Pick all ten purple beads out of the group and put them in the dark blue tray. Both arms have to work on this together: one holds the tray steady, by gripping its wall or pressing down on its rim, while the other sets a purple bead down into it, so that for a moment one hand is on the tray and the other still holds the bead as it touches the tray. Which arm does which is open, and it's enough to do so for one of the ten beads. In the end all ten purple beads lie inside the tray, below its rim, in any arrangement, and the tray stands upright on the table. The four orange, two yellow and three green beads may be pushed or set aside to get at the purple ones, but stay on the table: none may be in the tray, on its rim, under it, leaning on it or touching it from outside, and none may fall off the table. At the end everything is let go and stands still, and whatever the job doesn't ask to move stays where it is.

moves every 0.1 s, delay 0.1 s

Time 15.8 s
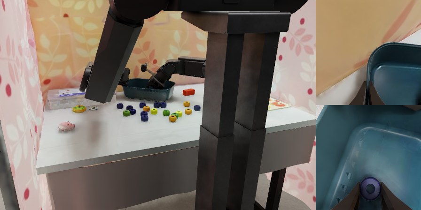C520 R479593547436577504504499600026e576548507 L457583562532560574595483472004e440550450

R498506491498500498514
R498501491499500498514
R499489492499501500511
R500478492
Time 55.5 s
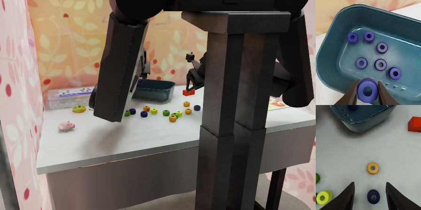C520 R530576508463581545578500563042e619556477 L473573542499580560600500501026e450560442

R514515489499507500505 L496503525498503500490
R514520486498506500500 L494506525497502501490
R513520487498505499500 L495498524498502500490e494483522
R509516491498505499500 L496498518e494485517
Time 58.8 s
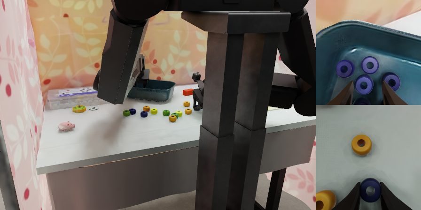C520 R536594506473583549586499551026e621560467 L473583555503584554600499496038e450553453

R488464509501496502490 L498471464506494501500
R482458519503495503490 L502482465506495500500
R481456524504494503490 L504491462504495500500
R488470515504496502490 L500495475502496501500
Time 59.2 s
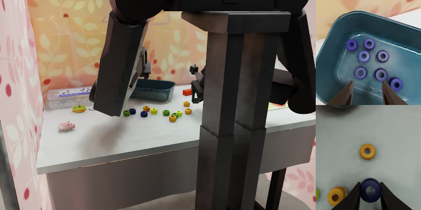C520 R532583509470584545583500555026e618559472 L474576541498581559600499505038e450559443

R485477517503496502490 L501496475503496500500
R480481521501494501490 L500498468503494501500
R473474532503494501490 L505499459503495501500e499513467
R480481524503497501490 L504504470e497508476
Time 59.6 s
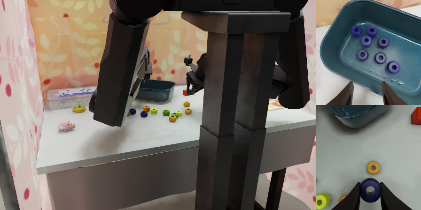C520 R526577515467584543578500562026e614557481 L475575530494579561599498512038e451564434

R479488522502497501490 L503500473502498502506
R476493524500495500490e483489530 L502499467502495501506
R471490533501495500490e478485537 L506498460502495500500
R479488527503496500490 L504503469501497500500
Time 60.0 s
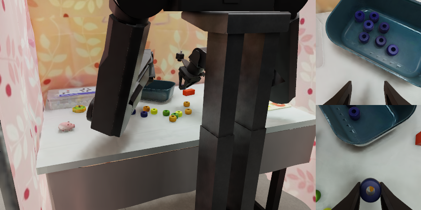C520 R517574523464584540574501567026e608555490 L477575518489578562598499518043e452567425

R480494521502496500490 L504500472502497500500
R475499521500494500490 L502499467502494501500
R470496530501495500490 L505499461503495501500
R479491526e483485525 L506503470
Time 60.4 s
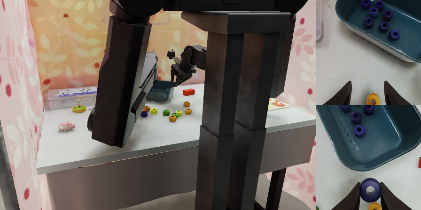C520 R509574530461585536569501572026e602551498 L479575507485576563597499524043e456570415

R480494523501498500490e484484524 L503501471501497501500
R477498524501494498490 L501497468502494502500
R475498533501495498490 L506499460502495500500
R480495524501497500490 L506504469e518505465
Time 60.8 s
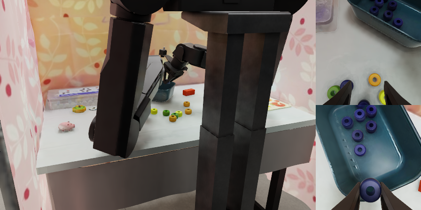C520 R501574539459585533564501577026e595547505 L481575495480574564595499530043e460572405

R481497521501497499490 L501508479499497500500e518503473
R480500520500495499490 L496512484498493499500
R478498523501497499490 L499514485497494499500
R482495521501498499490 L498514485497495500500
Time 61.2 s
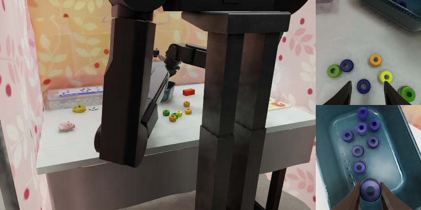C520 R494575545459586530560501580026e589544509 L482578488479576562594499533043e465573396

R486497514501497499490e487487513 L498512489498496500500
R491500510501498499490 L496512494497496500500e513501489
R494501507500498498490 L496512498497497500500e513502493
R494501506 L496511499497497499500
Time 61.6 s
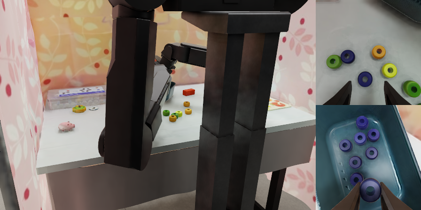C520 R492578548460587528558501582026e585541512 L483582487478577559593498536043e468574392

R492499505501498499490 L495512498497498500500
R492498505501497499490 L496511498497498500500
R493498506 L496511498497498499500
R493498507501498499490 L496511500497498499500e510501497
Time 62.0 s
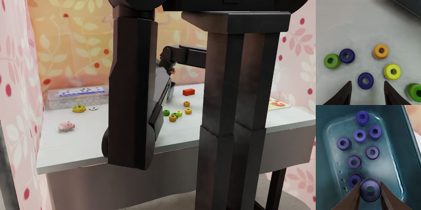C520 R491580549461588526556501583026e584541513 L482585487478579557593499537043e470574392

R493496504 L496507499e511501496
R493493504 L497505497499497500500
R494491504 L497504495
R495491504 L496504496
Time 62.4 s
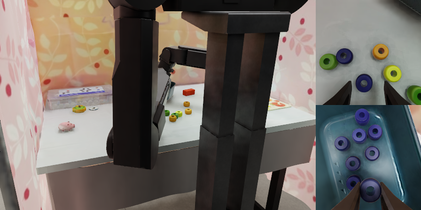C520 R490582549462589525555501583026e583540513 L482586488479580556593498538043e472574392

R494491504 L496503496
R494491504 L496503497
R495493502 L498503497
R498498500 L499501499
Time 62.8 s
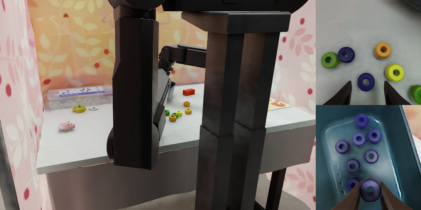C520 R489579550461588526555500584026e582540514 L482587487477580555592499538043e472574391

L499500499
hold
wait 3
R499511502498500497490 L499506502499500499500
R499523503496500494490 L498512503
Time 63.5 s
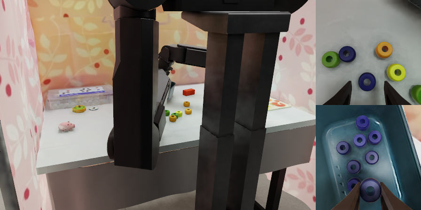C520 R489581550462589525554500584026e581540514 L481588487477580555592500539043e472574391

R499530504495501493490 L499517503498500499500
R500530505496502494490 L499518503
R501523505497502495490 L499513502498501499494
R501516504498501496490 L499508501499501499494
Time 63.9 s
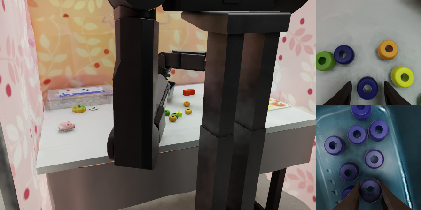C520 R488592551469593520555500584026e576540514 L481594488477582553592500539041e472574391

R500507504499500499515 L499502501500500500472e503500499
R500503502500500500514 L499501500499500500476e503500499
R503497501501501500511 L500499500500500500487
R503492500502501502500 L501498500500500499487
